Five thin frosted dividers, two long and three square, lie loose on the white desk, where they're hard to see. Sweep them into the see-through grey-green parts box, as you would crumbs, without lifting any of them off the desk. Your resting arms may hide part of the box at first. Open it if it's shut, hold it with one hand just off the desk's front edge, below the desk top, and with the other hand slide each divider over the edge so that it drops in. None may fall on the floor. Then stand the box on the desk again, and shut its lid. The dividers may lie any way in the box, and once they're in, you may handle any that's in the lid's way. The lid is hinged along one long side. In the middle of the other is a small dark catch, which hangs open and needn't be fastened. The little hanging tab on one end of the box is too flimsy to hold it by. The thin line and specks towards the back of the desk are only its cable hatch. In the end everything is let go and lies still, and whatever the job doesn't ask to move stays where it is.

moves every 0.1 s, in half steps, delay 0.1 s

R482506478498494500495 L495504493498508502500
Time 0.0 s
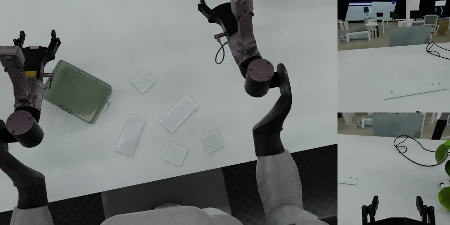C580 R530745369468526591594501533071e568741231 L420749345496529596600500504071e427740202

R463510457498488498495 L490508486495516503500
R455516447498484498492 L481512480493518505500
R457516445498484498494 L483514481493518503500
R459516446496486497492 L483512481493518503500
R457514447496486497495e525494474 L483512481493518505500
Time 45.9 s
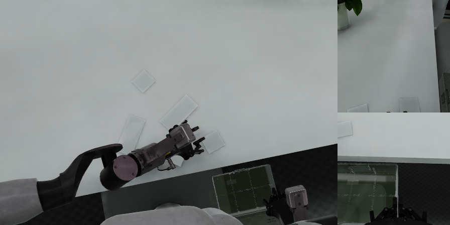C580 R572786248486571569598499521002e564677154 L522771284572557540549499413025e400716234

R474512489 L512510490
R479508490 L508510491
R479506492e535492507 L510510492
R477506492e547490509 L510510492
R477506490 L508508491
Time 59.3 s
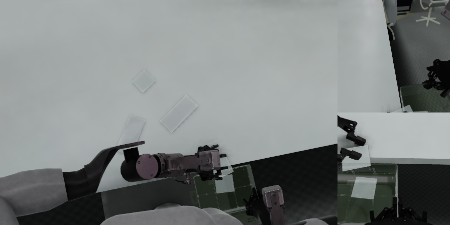C580 R560789247486571569598500521002e587676160 L539781265582557507509499400025e411720242

L507510465500512502500
L509510461498514502500
L504510476497508504500
L498490489
L495468493
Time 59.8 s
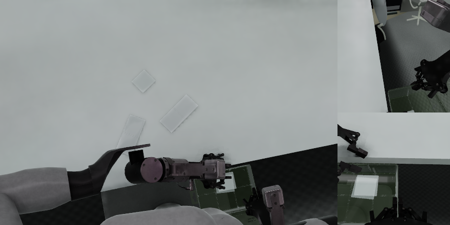C580 R560789247486571569598500521002e587676160 L541780259582558500502498400025e412720243

L498470498
L499488504
hold
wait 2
L482498523500494500500
L463496544500488500500
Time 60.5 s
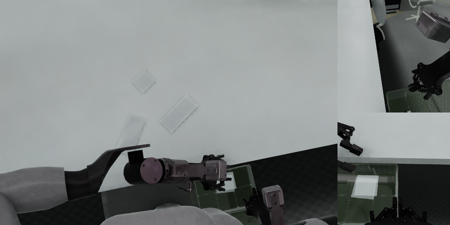C580 R560789247486571569598500521002e587676160 L540777260582558501503498400025e410718243

L457494555502486500500
L457492555500486500500
L457490555500486498500
L457492555502486498500
L456496553500484500500
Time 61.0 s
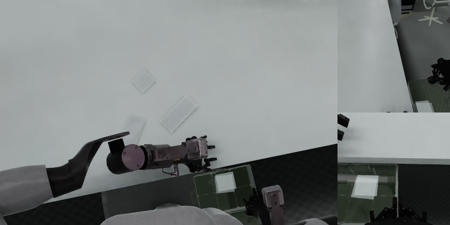C580 R560789247486571569598500521002e587676160 L529775274581557512516498401025e403714240

L456496553500484500500
L454498552500484500500
L453500554500484500500
L451502554500484500500e486500479
L452502552500484500500e486502477
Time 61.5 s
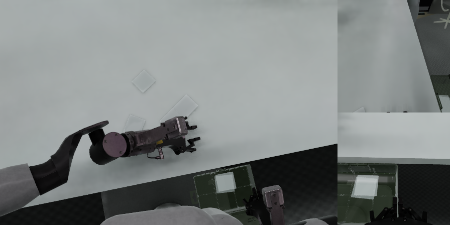C580 R560789247486571569598500521002e587676160 L517774288579557523529498404025e398712237

L456506543500484502500
L463506534500486502500
L471506527498490500500
L483506515498494500500
L486504512500494500500
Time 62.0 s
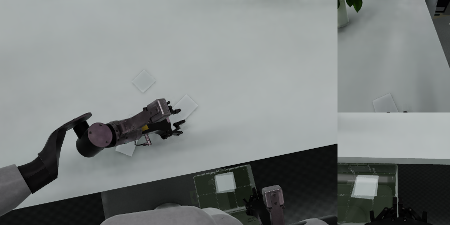C580 R560789247486571569598500521002e587676160 L509775296576558531539498408025e396711234

L486504512
L486504512500494500500
L488504512
L488504508498496500500
L488504508
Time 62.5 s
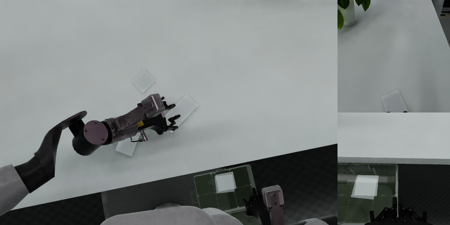C580 R560789247486571569598500521002e587676160 L505775300574558534543498410025e395711233

L490502508500496500500
L490502508
L495502503
hold
hold
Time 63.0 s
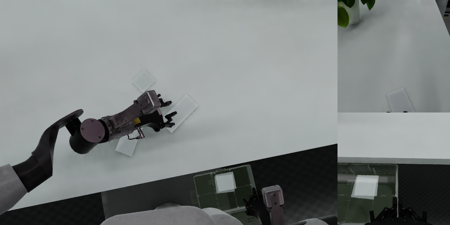C580 R560789247486571569598500521002e587676160 L503775302574558535545498411025e396712233

hold
L515516507
L532530514
L525534509
L510534500
L506524491498502500500
L507518483498506502500
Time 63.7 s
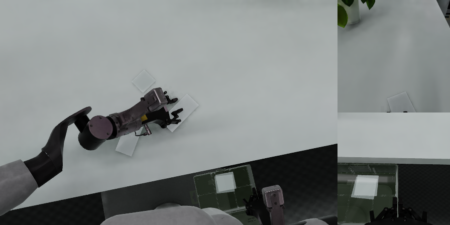C580 R560789247486571569598500521002e587676160 L508780305574556536545498411025e400714235

L513518472497512504500
L519518465497514504500
L526518460497518504500
L531518455497522504500
L538516448497528506500
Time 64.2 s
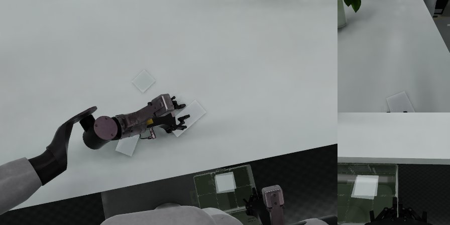C580 R560789247486571569598500521002e587676160 L515780298579555526532499405025e402715238

L541516444497530506500
L543518445497530504500
L543516445497530504500
L541516444497530506500
L541516444499530506500e534510523
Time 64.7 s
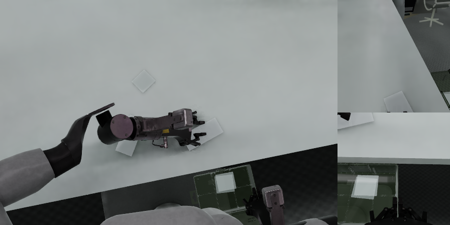C580 R560789247486571569598500521002e587676160 L526780287583556506509498400025e407715244

L538516446499528504500e535512519
L540514446497526504500
L533514445499522504500
L526512446499516504500
L517512442499510504500
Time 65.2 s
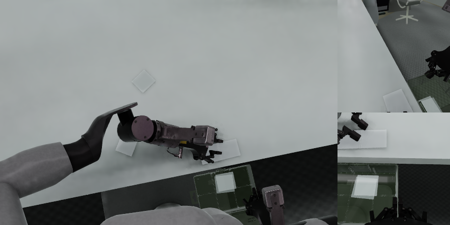C580 R560789247486571569598500521002e587676160 L537780275582556488487498401025e415716249

L513512439499506504500
L506512458
L501512464
L501512464
L502512458
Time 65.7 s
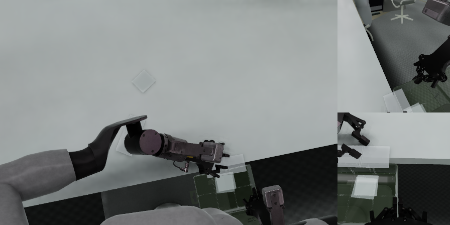C580 R560789247486571569598500521002e587676160 L540780264581557485483499401025e415718248

L499512471
L497488485
L495468493
L498472500e493500495
L500488502e499504494
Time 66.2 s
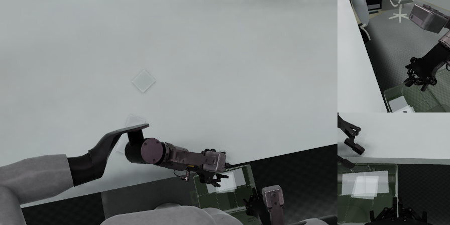C580 R560789247486571569598500521002e587676160 L540777261580558485483498402025e414718247

hold
hold
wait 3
L473498511500490500500
L445496522500480500500
L432498528500476500500
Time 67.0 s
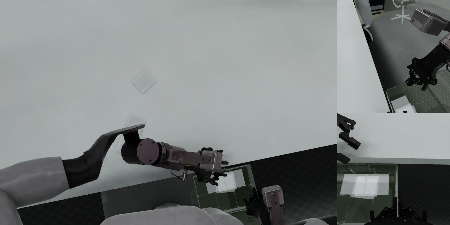C580 R560789247486571569598500521002e587676160 L536776262581558489488498401025e411717244

L432496526498476500500
L432494524498476500500
L434492526500476500500
L434494525500476500500
L432494524500476500500
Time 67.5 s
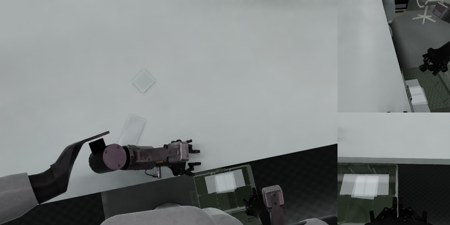C580 R560789247486571569598500521002e587676160 L517775270581558508512497401025e396713231

L433496522500476500500
L432496524502476498500
L433498522500476498500e470482444
L431500520500476500500e472480444
L432502518500474500500
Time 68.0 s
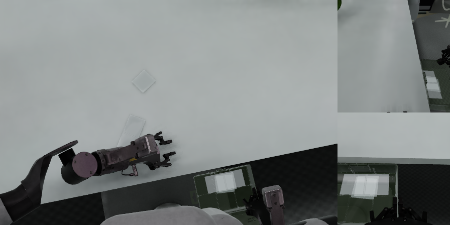C580 R560789247486571569598500521002e587676160 L500774276577557526534498406025e387707219

L430502518500474500500
L430502516500474500500
L430504516500474500500
L437504513500478500500
L445504512500482500500
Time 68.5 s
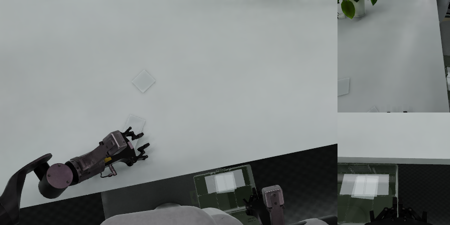C580 R560789247486571569598500521002e587676160 L484775281570557542553498415025e382701209

L457502510500484500500
L477502506500490502500
L481500503500494500500
L479500504500492500500
L477502506500492500500
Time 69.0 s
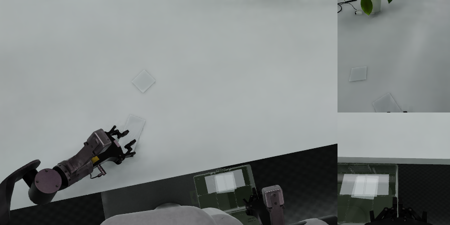C580 R560789247486571569598500521002e587676160 L474776283564558550563498422025e380697205

L483500505500494500500
L485500505500494500500
L485500505500494500500
L487500504
L487500504500494500500
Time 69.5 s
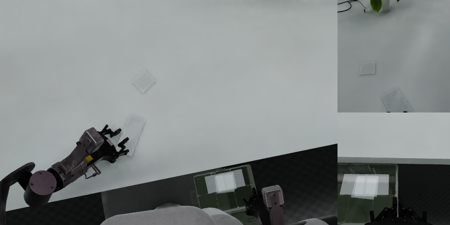C580 R560789247486571569598500521002e587676160 L471776283562558553566497425025e379695203

L491500504
hold
hold
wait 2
L512512510
L526526523502502498500
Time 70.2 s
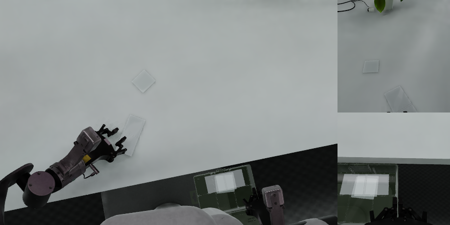C580 R560789247486571569598500521002e587676160 L470777285561558554568497427025e380696204

L519532516
L508532503
L509522496498504502500
L514516490496508501500
L519514487495512503500
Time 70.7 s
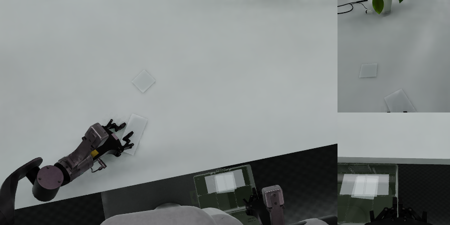C580 R560789247486571569598500521002e587676160 L475780288564556553566497425025e382701207

L525514486497516504500
L538514483497520504500
L544516482497524504500
L554516482497528504500
L560514483497530504500
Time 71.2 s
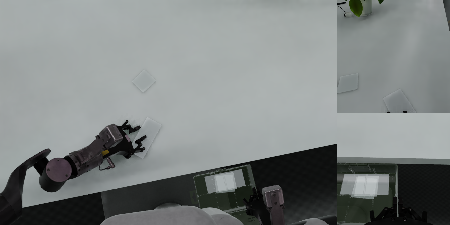C580 R560789247486571569598500521002e587676160 L484780286571556542552498415025e384705212

L562514481495532503500
L562514481497534504500
L562514483499532504500
L562514485497532504500e538530546
L562514485497532504500e544530549
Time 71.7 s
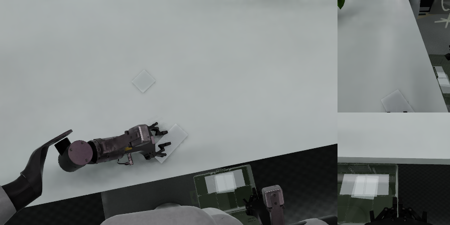C580 R560789247486571569598500521002e587676160 L504780281581556516521498402025e392711226

L561514489499530504500
L561514487499532506500
L562514485499534506500
L561514487499532504500
L561514489501532504500
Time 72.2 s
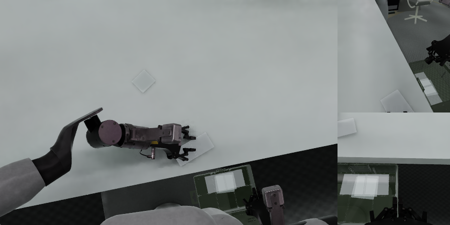C580 R560789247486571569598500521002e587676160 L520780278583556494495497400025e404716238

L557514486501532504500
L556514484501530504500
L547514476499522504500
L538514468499518504500
L526514458501512504500
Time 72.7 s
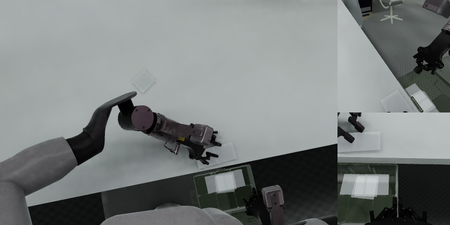C580 R560789247486571569598500521002e587676160 L536780272578556473469498405025e418718250

L519512453501506504500
L507512465
L503512464e501514484
L504510466e497516481
L505512464
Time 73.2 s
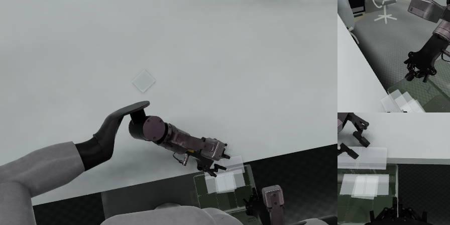C580 R560789247486571569598500521002e587676160 L540780263577557471466498406025e420719249

L500512478
L497488485
L495468493
L498472498
L499488504
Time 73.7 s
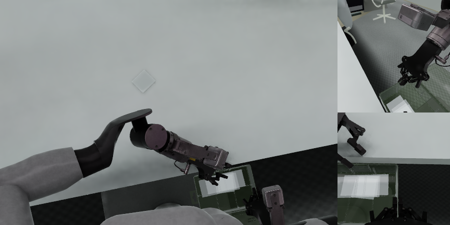C580 R560789247486571569598500521002e587676160 L540777260577557471467497406025e418720248

hold
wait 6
L480500521500490500500
L461498544500480500500
L452498552500476500500
L452496548500476500500
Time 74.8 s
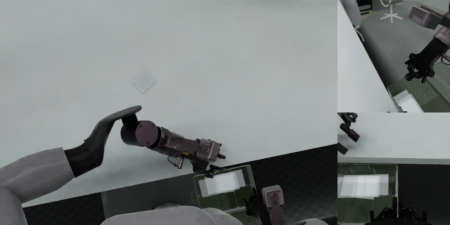C580 R560789247486571569598500521002e587676160 L534776268579558480477498403025e413718245

L452496548500476500500
L452496548500476500500
L452498548500476500500
L452498548500474500500
L453498546500474500500
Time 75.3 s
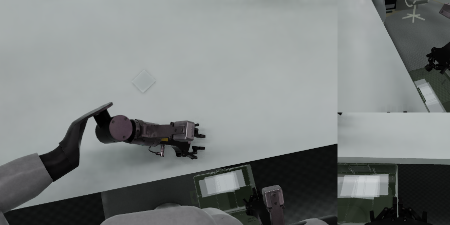C580 R560789247486571569598500521002e587676160 L523775280582558497497498400025e405717239

L453498546500476500500
L453500546500476500500
L450500548500474500500e483504468
L451502546498474500500e486506467
L451502546498474500500
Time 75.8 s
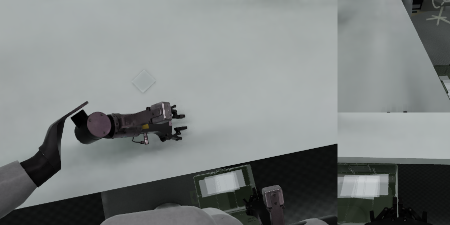C580 R560789247486571569598500521002e587676160 L509774295580558517523498403025e399716232

L451504546500474500500
L449504545500474500500
L449504544500474500500
L449506545500474500500
L449508544500474500500
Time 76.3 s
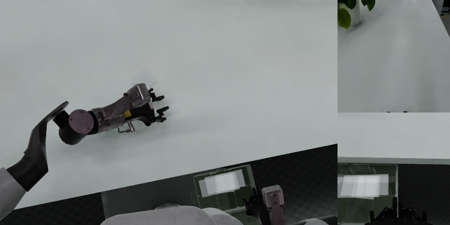C580 R560789247486571569598500521002e587676160 L497774306574557534543499410025e396715227

L447508543500472500500
L450508538498474500500
L460508531498478502500
L467506526500484502500
L483504513500492500500
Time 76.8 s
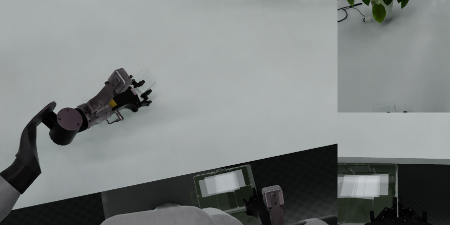C580 R560789247486571569598500521002e587676160 L485775317565558550561499421025e395716223

L484506511500492500500
L483504513500490500500
L483504513500490500500
L488504510500494500500
L488506508498494500500
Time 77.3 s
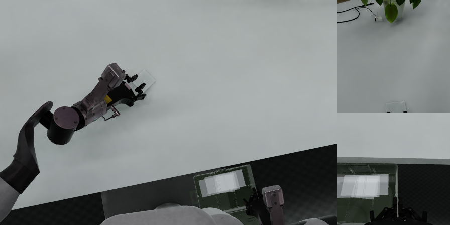C580 R560789247486571569598500521002e587676160 L481775320561558555567499426025e395716222

L488504508500494500500e505510493
L488504508500494500500
L493506507498494498500
L495504503
hold
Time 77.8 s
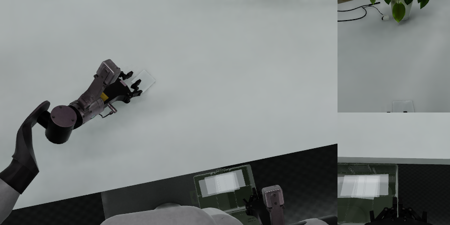C580 R560789247486571569598500521002e587676160 L478775323558558557571499429025e396718222

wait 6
L514516513
L526530527
L521534518
L507530505
L505520495500502502500
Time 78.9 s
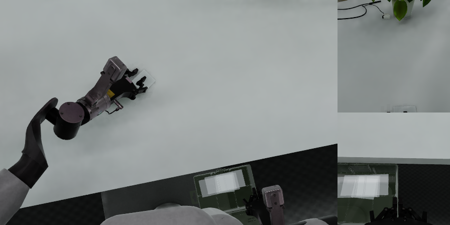C580 R560789247486571569598500521002e587676160 L481780326559557558571498430025e399720225

L510514488498504502500
L519514475498508502500
L526514468498512502500
L534514459495516503500
L537512456495516503500
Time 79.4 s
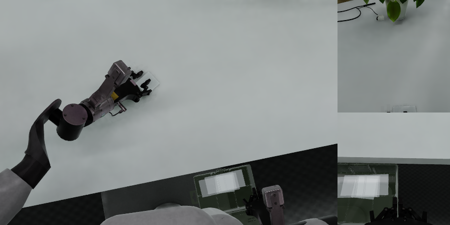C580 R560789247486571569598500521002e587676160 L486781323562556555566499425025e400721225

L544512449498520502500
L551514444498522502500
L551514444495522503500
L551514442495522503500
L551514442497522504500
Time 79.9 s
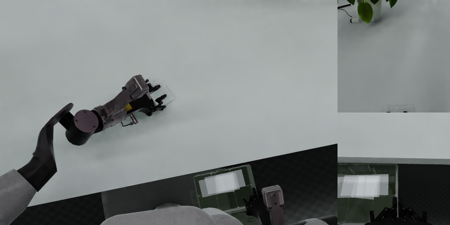C580 R560789247486571569598500521002e587676160 L499781312571556543552499415025e401721227

L551514442498524502500
L549514442496524501500
L547514444497522504500
L549512444497522504500e517512505
L549514442495522503500e519514508
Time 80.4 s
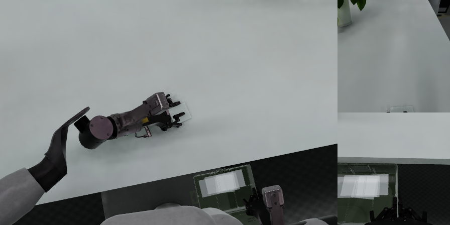C580 R560789247486571569598500521002e587676160 L511781301577556530537500407025e403722229

L549514442495520503500
L549512442497522504500
L547512442497524504500
L547514446497522504500
L544512449497520504500
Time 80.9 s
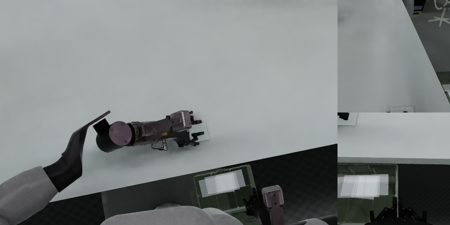C580 R560789247486571569598500521002e587676160 L524781288581556515518499402025e408724232

L542512447497520504500
L536512446499516504500
L533512445500514502500
L527512442498510502500
L525512440497508504500
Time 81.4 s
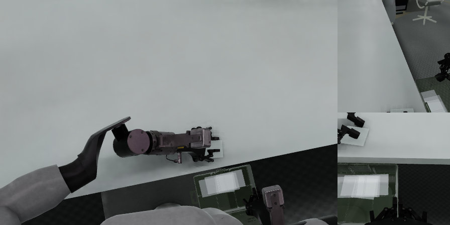C580 R560789247486571569598500521002e587676160 L536781275583556503504500400025e413726235

L520512437497506504500
L516512436
L506512458e502512478
L503512464e502512478
L505512464
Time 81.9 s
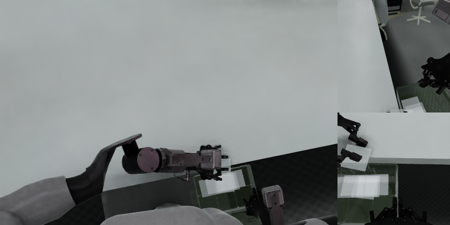C580 R560789247486571569598500521002e587676160 L540781265583556501502500400025e414728231

L505512460
L501512472
L497490483
L496468491
L498472498
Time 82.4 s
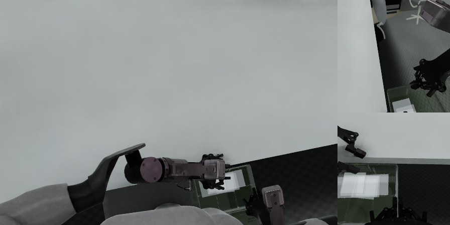C580 R560789247486571569598500521002e587676160 L541778259582558500501498400025e414729229

L499488504
L496502501
hold
hold
hold
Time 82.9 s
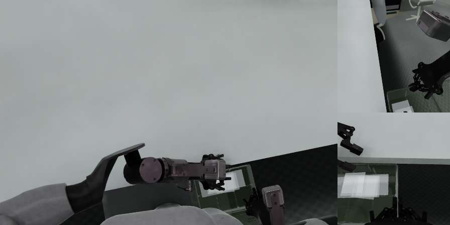C580 R560789247486571569598500521002e583676159 L541777259582558500501498400025e414729230

hold
R527490499 L499494518502498502500
R555480498 L499486536
R565468500 L501478547502496502500
R570462505 L499482549501494504500
R573456511501506496499e425496486 L502482545
R563454514 L502482545502496502500
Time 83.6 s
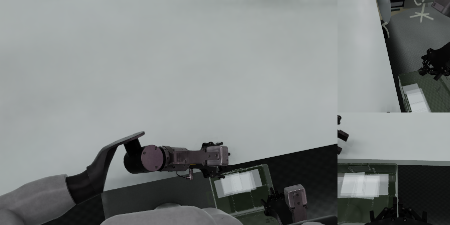C580 R574781248484571568598501522002e569673155 L540773269580560503504499400025e415727234

R560454515 L500482547502494502500
R560454515 L501480547502496502500
R551462522 L501482547501496504500
R541468530 L501480547502496502500
R519482550 L502482545502496502500
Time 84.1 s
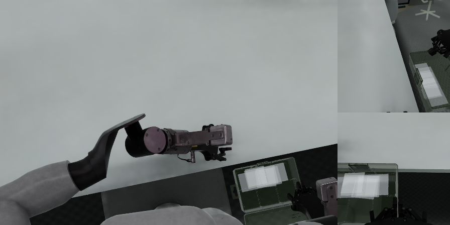C580 R587772252486571569598500520002e566674154 L540769279578562506508500400025e418726239

R504494568 L503486547501494504500
R498496577 L506486544
R498494579 L508486542500496502500
R496496579 L508488544499494504500
R496496579 L510488543
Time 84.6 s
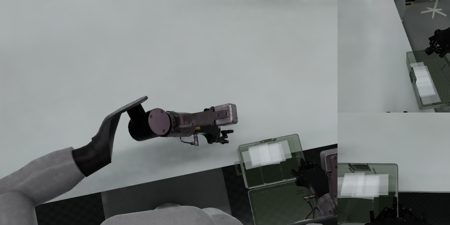C580 R588771268486572568598500520002e575684158 L541766290576565509512500401025e422724245

R496494579 L513490541502496502500
R498494579 L512492543501496504500
R498496579 L517494542499496504505
R498496579 L517496542499496504500
R496496577e542554550 L517496538499496504500
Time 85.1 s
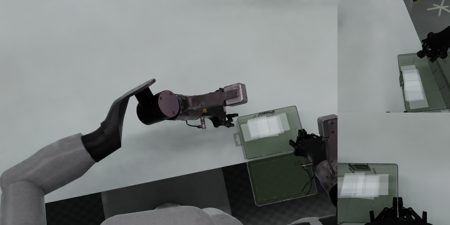C580 R588771289486572568598500521002e586700167 L544765301573568511515500401029e429721251

R496496568 L516496533
R497498548 L512496523500496502500
R497500538 L510498522
R498502534 L512498523500498502500
R498502532 L512498523
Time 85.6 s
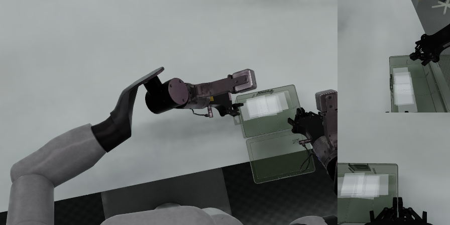C580 R588771301486571569598500521002e592710177 L547765308570570513518500402029e434719255

R500500524 L509498516502498500500
R500504512 L507498516
R499508506 L507498516500498502500
R499510504 L507498516
R499508504 L509496516
